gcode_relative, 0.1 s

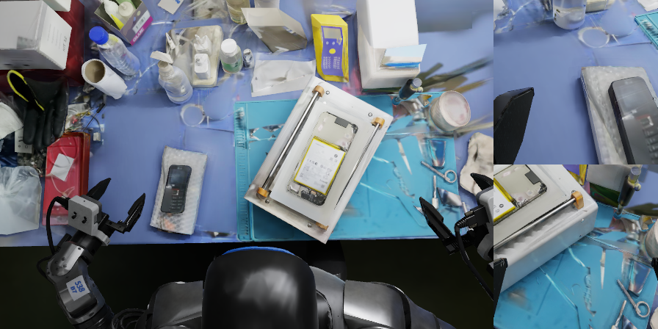R 160 -269 255, 71 32 -63, 39 -92 -3, 82. L 181 282 134, 79 -40 -46, -40 -91 9, 75. Camera 145 -12 847, 11 8 -99, -3 -100 -8

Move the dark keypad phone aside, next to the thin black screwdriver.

T2 G91 G1 X-0.5 Y-3.5 Z-13.5 A0.4 B1.1 C1.7 S75.2
